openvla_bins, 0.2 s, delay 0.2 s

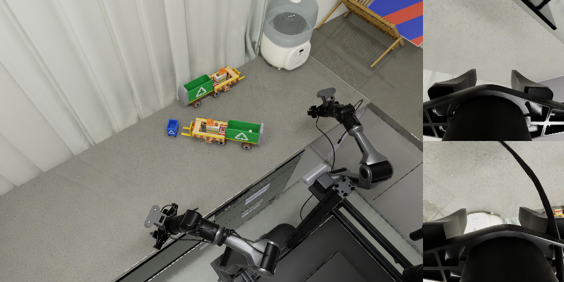R 504 -150 1389, -16 -17 97, -97 20 -13, 77. L -200 313 1092, -63 20 75, -34 80 -49, 55. Camera 1302, 0 -52 -85

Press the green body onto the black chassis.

done
